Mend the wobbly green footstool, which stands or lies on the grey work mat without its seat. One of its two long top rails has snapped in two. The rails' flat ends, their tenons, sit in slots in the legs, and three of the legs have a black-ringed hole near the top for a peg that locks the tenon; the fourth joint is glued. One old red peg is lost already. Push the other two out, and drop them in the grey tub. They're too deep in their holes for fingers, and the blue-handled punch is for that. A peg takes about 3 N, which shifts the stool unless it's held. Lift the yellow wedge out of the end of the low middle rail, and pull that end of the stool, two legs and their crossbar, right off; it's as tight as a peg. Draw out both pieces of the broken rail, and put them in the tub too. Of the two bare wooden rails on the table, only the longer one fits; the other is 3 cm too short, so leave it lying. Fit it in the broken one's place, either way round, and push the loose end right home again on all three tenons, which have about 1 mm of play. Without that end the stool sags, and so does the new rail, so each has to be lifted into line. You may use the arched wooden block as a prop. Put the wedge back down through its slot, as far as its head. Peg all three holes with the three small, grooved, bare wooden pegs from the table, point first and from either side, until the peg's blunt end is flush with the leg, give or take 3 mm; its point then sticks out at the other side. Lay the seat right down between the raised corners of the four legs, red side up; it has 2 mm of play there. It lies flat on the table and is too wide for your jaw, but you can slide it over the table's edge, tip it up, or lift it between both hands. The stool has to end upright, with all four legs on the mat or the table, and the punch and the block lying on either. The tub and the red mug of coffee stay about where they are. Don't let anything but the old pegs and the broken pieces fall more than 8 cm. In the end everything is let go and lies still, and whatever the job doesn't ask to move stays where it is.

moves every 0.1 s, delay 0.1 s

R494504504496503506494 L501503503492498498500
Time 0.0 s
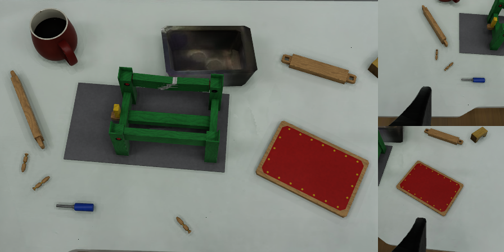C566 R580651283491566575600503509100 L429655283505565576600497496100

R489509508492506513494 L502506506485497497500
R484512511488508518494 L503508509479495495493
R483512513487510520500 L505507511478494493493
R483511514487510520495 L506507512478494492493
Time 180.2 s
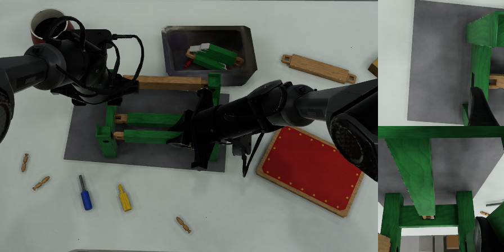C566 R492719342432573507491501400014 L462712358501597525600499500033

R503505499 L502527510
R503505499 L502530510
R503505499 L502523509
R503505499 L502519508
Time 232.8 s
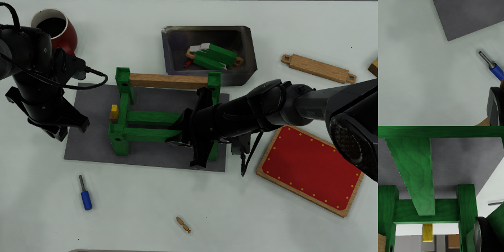C566 R492719343431572507490501400014 L446707339504599486591490459006

R505506498 L536495523495484497494
R505506498 L536497524496484497494
R505506498 L536503524496484497495
R505506498 L535507523496485497494
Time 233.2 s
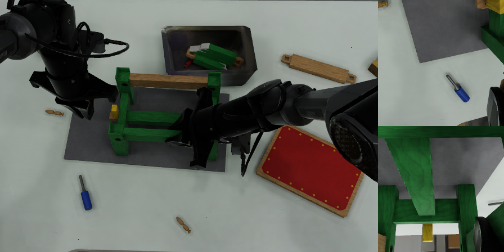C566 R492719343431572507490501400014 L458704348510598485596486476006

R505506498 L532510521496486497494
R505506498 L524509515497489498495
R505506498 L516513509497493499494
R505506498 L510516505498495500494
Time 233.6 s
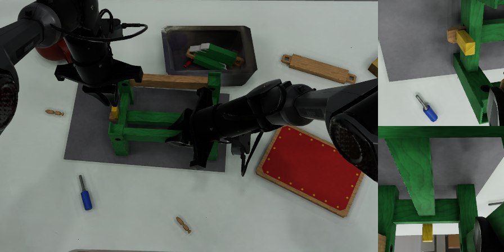C566 R492719343431572507490501400014 L467707354515598485598483489006

R505506498 L507518504498497500494
R505506498 L506514504
R505506498 L504512505
R505506498 L503510504
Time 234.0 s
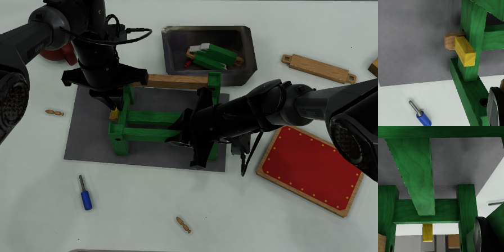C566 R492719343431572507490501400014 L468712354515597482598483493006

R505506498 L502511504
R505506498 L502511504
R505506498 L502512503
R505506498 L501511503
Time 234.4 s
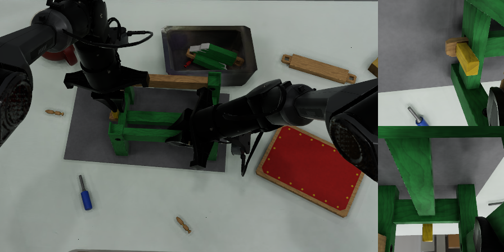C566 R492719343431572507490501400014 L469715354515597482598483493006

R505506498 L501508503
R505506498 L501505503
R505506498 L501503502
R505506498 L501503502
